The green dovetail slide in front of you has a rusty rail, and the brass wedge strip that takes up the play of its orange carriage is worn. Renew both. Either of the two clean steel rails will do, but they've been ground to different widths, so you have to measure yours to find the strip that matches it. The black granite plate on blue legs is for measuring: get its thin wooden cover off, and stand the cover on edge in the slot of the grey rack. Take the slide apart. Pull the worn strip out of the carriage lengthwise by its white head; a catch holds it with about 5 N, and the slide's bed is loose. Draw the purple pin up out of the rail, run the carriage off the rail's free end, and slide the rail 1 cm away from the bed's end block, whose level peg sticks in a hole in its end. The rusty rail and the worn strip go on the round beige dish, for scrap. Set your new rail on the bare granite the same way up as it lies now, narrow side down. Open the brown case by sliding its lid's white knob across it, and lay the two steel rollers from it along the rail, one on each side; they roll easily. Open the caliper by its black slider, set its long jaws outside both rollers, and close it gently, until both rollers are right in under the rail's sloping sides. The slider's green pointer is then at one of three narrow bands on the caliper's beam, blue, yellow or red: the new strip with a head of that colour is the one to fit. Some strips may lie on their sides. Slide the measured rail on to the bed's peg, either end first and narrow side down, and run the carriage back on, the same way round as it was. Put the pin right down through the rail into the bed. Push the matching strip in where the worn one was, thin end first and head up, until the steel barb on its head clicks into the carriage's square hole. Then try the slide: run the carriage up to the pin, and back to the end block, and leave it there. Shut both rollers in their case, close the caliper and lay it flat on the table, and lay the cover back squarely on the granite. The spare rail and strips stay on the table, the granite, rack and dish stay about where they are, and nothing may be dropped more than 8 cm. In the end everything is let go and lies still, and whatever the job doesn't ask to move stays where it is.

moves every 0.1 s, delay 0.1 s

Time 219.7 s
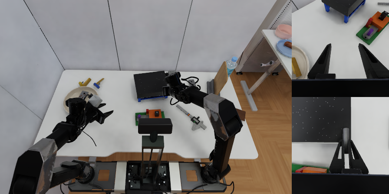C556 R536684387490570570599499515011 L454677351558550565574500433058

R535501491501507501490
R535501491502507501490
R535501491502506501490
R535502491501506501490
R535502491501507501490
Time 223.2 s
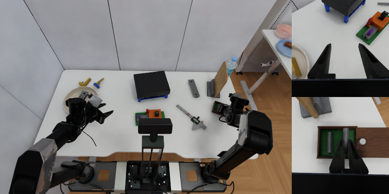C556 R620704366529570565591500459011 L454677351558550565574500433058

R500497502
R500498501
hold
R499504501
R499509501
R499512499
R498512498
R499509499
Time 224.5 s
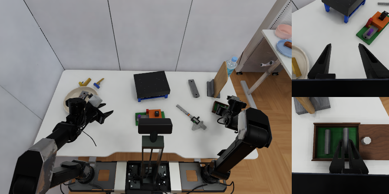C556 R620710366530569566591500459012 L454677351558550565574500433058

R499501500500500500506
R499502499
R499502499
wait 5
R500487500
R500475500
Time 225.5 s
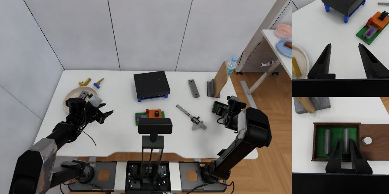C556 R619710366529569566591500460020 L454677351558550565574500433058

R506462499
R511457498
R514472496
R513488496
R510500495
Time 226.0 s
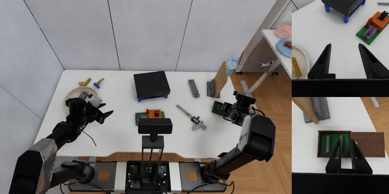C556 R622697365529569567592500460020 L454677351558550565574500433058

R508502495
R508501495
R508501496
R508501496
R506501497
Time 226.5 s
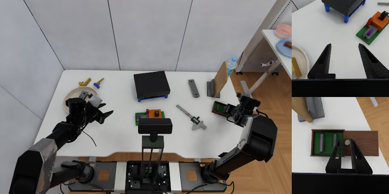C556 R626698362529569566591500460020 L454677351558550565574500433058

R503500498
hold
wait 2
R501507502
R501515504
R501523503
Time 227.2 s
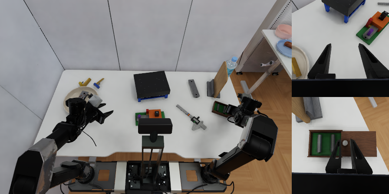C556 R627699363530568567591500459020 L454677351558550565574500433058

R500524503498499501500
R491515506
R481506509
R472499513
R468498515
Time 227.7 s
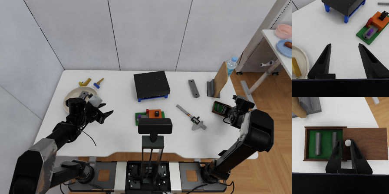C556 R624706365530570565591500459020 L454677351558550565574500433058

R467498515
R466498515
R468499515
R472499514
R481500509
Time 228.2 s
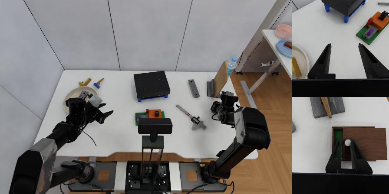C556 R611706371530569566591500459020 L454677351558550565574500433058

R487499506
R489499505
R492499504
R495500503
R499488501
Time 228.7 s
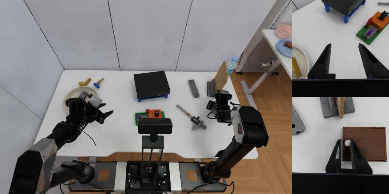C556 R606705373530569566591499459020 L454677351558550565574500433058

R501476500
R501477501
R501486503503500500500
R500498500
R500501499
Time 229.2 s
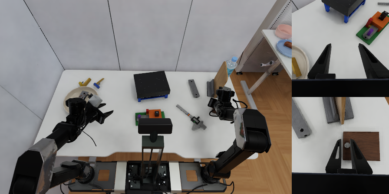C556 R606699373529569567592500460020 L454677351558550565574500433058

hold
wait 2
R501487503501499500508
R501475505501498500508
R503457509504497499512
R503447511505497498508
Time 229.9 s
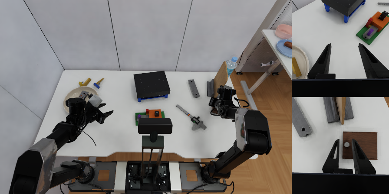C556 R606695373527570566593500462028 L454677351558550565574500433058

R504442511505497498508
R503441512505496499500
R504440512505496499500
R504441512504496498500
R504441512504496498500
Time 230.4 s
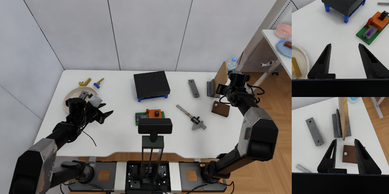C556 R607669378524565572595500469037 L454677351558550565574500433058

R504443512504496499500
R507460522505495499500
R509475532505495498500
R508492525502497499500
R506508520500498500500
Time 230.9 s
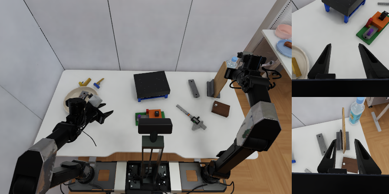C556 R610648388519559578597500477037 L454677351558550565574500433058

R505513517501498499500
R504514517
R503515513500499500500
R502511511
R503508509500499500500
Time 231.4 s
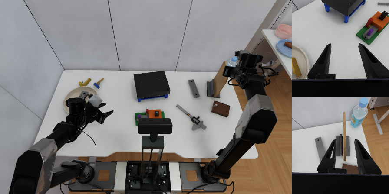C556 R611653395517558580598500479037 L454677351558550565574500433058

R502507508500499499500
R502507507500499499500
R501506506
R502506506
R502507506501499500500
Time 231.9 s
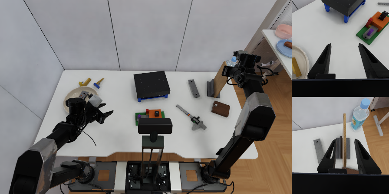C556 R612656399516557580598500480037 L454677351558550565574500433058

R501506505
R501504502
hold
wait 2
R500507504
R500513507
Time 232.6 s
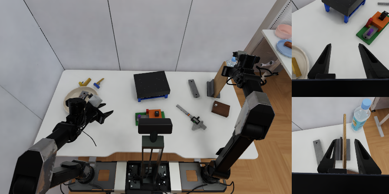C556 R613657400516556581598500481037 L454677351558550565574500433058

R500518507
R499516506
R499510506
R499507506
R499507506
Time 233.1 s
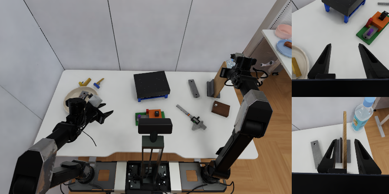C556 R613663403516557581598500481037 L454677351558550565574500433058

R499507505
R499507505
R499506505
R498504503499499501463
R498502502499499501463
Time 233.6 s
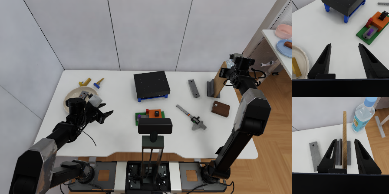C556 R614666405516557581598500481031 L454677351558550565574500433058

R498501501500500500477
hold
hold
hold
hold
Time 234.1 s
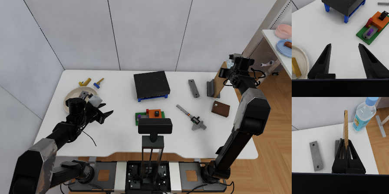C556 R614666405515557581598500481006 L454677351558550565574500433058

hold
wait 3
R500486500
R501474500
R500463497
R500458493
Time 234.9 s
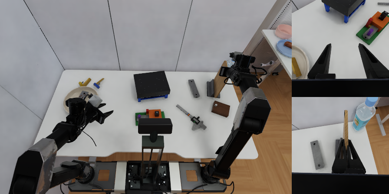C556 R613663405515559579598500481006 L454677351558550565574500433058

R496461483502500503496
R492464476502500506496
R486474483502498511496
R484482493502498516496
R484491500501497518496
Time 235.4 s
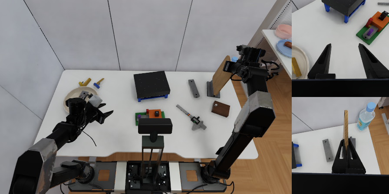C556 R608648398506559580598512484006 L454677351558550565574500433058

R485496503500497518496
R485496503501498518496
R483496503501498518496
R480497503501497518496
R478500504501496518496
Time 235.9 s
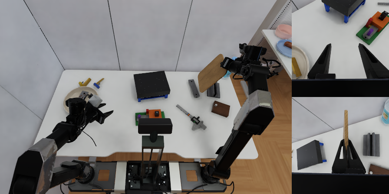C556 R598647400483557580589543489006 L454677351558550565574500433058

R477504504501496518496
R474506503500496518496
R472506502500496518496
R471506503501496518496
R469509503501496518496
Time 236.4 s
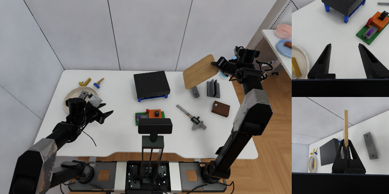C556 R586649402461547579571570493006 L454677351558550565574500433058

R468511503501496518496
R466514503501496518496
R465516503501496518496
R465517503500495518496
R465519503500495517496
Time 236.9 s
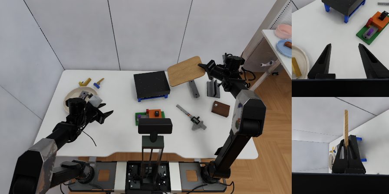C556 R571656405444531577545589497006 L454677351558550565574500433058

R477514502500497511496
R477516502500497510496
R474517504501497513496
R474518503501497511496
R475525503499497510496
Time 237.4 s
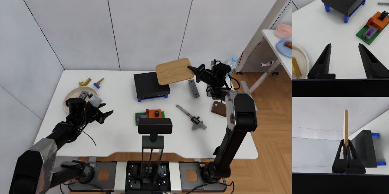C556 R558662407435516575524597500006 L454677351558550565574500433058

R475526504499498510496
R474524504500498509496
R476526503499498508496
R480523503500498506496
R484519503500499505496
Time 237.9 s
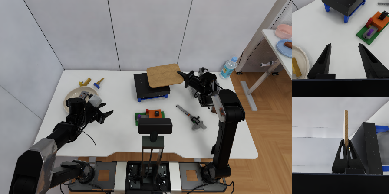C556 R546674408431506572508600500006 L454677351558550565574500433058

R489514502500499504496
R491510501
R492508501500499502496
R493506501500500503496
R494505501
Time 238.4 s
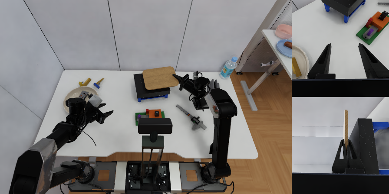C556 R541681409430503572503600500006 L454677351558550565574500433058

R495505501500499502496
R495504501
R495504502
R495502502501500502496
R497500501
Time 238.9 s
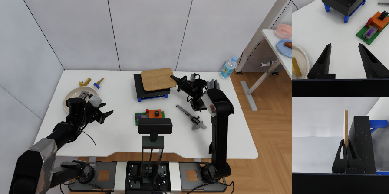C556 R539684409430501571501600499006 L454677351558550565574500433058

hold
R500498500
R500497501
R501497501
R501497500
R500498500
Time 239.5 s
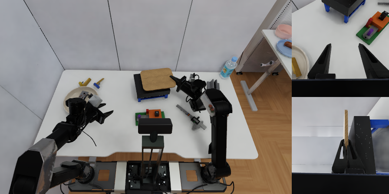C556 R538684410430500571500600500006 L454677351558550565574500433058

R500498500
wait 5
R499504500
R498508499
R497511499
R497510499
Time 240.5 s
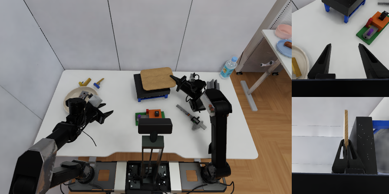C556 R538684410430498571500600502006 L454677351558550565574500433058

R498510499
R498509499
R497511498
R497512498
R498509499499499500520
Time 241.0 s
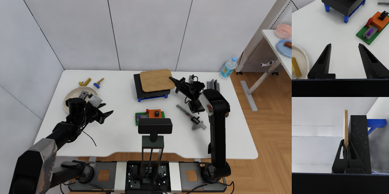C556 R537687409430499571500600501006 L454677351558550565574500433058

R499506500499500500520
R500504500499500499514
R500505499
R500505499
R500505500
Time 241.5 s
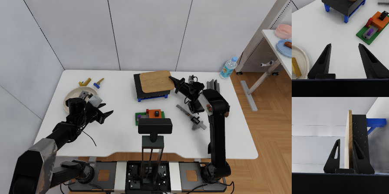C556 R537688409430498571499600501024 L454677351558550565574500433058

R500505500
R500504500
R500502500
R500502500
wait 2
R513500502
R527499505
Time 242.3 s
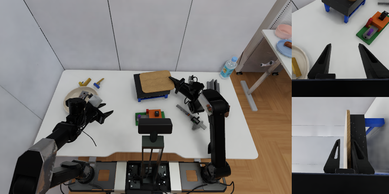C556 R537688409430499571500600501024 L454677351558550565574500433058

R530504507496500496500
R523509506492499492500
R505507501491498491500
R493502499492497491500
R484499497495498495500
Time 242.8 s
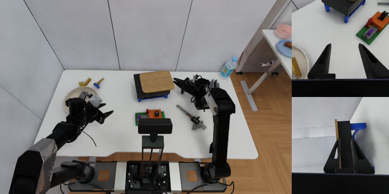C556 R545694410428515567511599489024 L454677351558550565574500433058

R479496497
R478497496
R479498495
R483498496
R486498497
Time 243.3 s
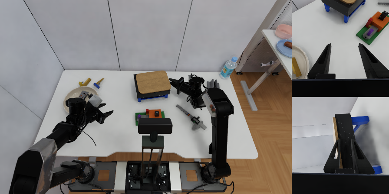C556 R537693409428520566514598487024 L454677351558550565574500433058

R501493496
R514487494
R526477490501500500508
R535472490501502500508
R536469487501502500523
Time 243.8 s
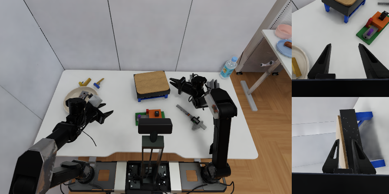C556 R540689406427520565514598487029 L454677351558550565574500433058

R533469485501501500520
R530471485501501500521
R528473487501501500511
R524476488501501500506
R523477489
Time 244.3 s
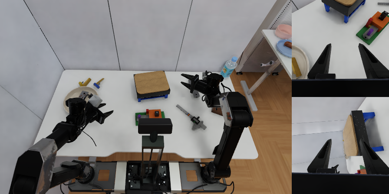C556 R554676399426519565514598487059 L454677351558550565574500433058

R515484494
R507492498
R502498500
hold
hold
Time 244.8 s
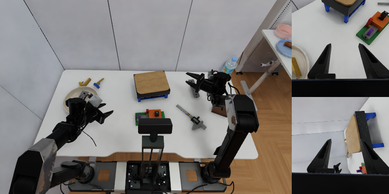C556 R558672397427519566514598487060 L454677351558550565574500433058

hold
hold
hold
hold
hold
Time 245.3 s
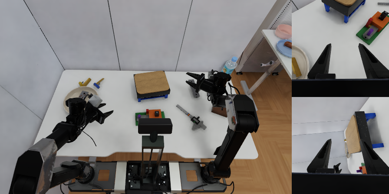C556 R558672397427519566514598487060 L454677351558550565574500433058

hold
hold
hold
hold
hold
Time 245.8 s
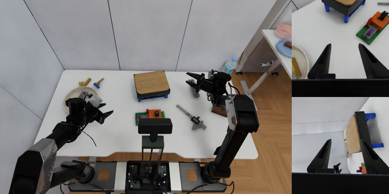C556 R558672397427519566514598487060 L454677351558550565574500433058

done
